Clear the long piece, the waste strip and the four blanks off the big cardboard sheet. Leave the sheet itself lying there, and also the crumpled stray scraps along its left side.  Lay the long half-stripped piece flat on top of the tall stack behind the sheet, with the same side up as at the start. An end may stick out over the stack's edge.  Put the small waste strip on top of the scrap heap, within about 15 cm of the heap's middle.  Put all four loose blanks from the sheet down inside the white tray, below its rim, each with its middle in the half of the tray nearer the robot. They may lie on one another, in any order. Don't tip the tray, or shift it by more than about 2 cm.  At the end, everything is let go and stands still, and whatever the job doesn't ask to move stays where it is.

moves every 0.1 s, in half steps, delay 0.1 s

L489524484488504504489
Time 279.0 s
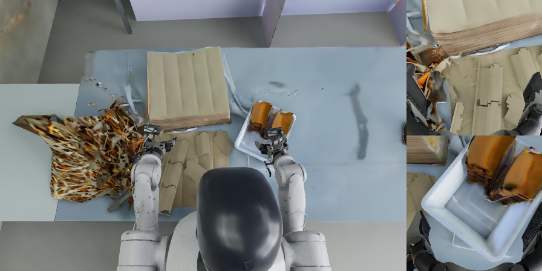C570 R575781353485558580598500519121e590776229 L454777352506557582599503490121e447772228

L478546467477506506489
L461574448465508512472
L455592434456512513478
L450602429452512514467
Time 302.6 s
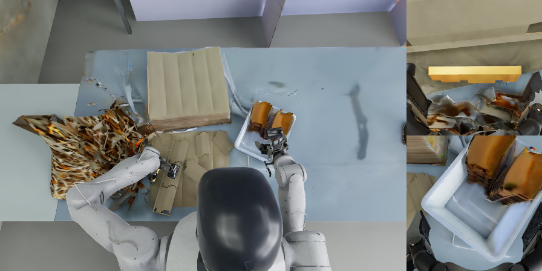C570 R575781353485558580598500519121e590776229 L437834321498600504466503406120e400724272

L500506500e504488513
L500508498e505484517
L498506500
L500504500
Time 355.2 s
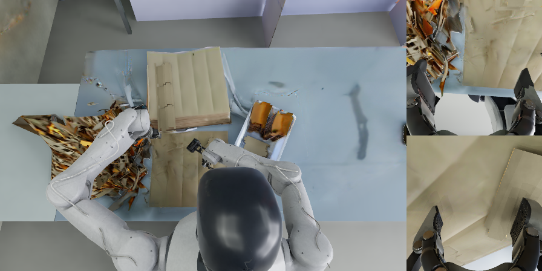C570 R506832340488599512562498579091e579742296 L439778347495600508599504511100e398699276

hold
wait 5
R502486502
R502474502
R503468508500504498500
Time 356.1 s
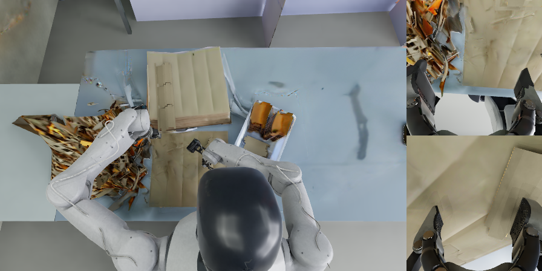C570 R506831339488599511562499579091e579742296 L439778347495600508599504511100e398699276

R505468515500508498500
R509476521500508498500
R512480524500508498500
R528490546497518494500
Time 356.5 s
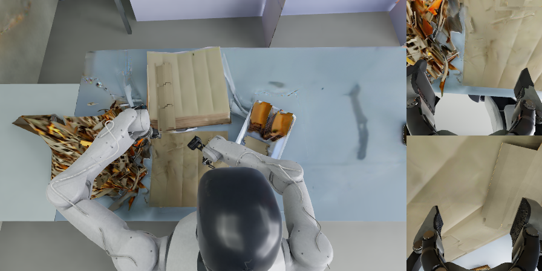C570 R508827340490599510565499576091e580741297 L439778347495600508599504511100e398699276

R541496562493526493500
R536496557495522495500
R526494544497514496500
R510494525500506498500
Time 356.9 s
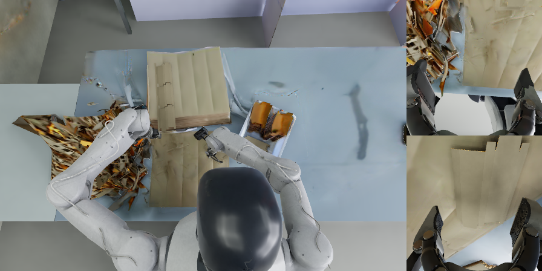C570 R515828350495600506575500566091e577739298 L439778347495600508599504511100e398699276

R502492514
R499492506
R499494506
R499494506
R499494506
R501494504
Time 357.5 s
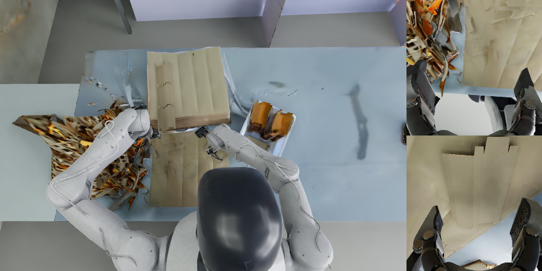C570 R516827351496600506576499565091e575738298 L439778347495600508599504511100e398699276

R500496502
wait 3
R500506500
R500512498
R500514498
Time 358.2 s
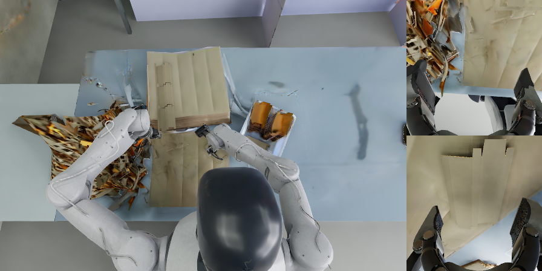C570 R516827352496600507576499564091e575738298 L439778347495600508599504511100e398699276

R499518494498500500500
R499520496
R499518494
R499518494
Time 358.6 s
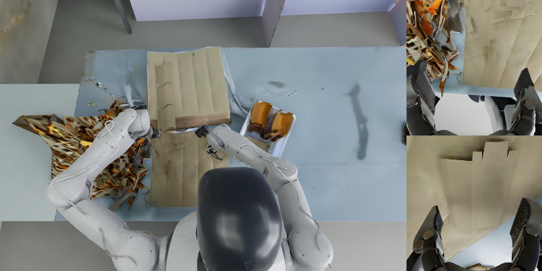C570 R516829352495600507577499564091e574739298 L439778347495600508599504511100e398699276

R501520496
R501520496
R501516496
R501512496
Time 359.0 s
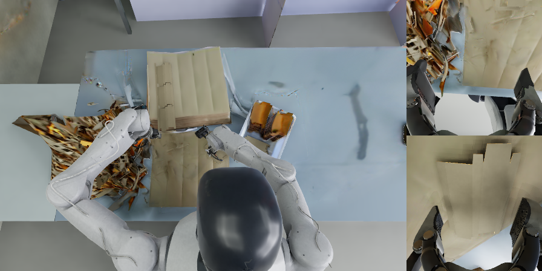C570 R516832352495600506577500564091e573740297 L439778347495600508599504511100e398699276

R501510496
R501510496
R499512496
R501512496
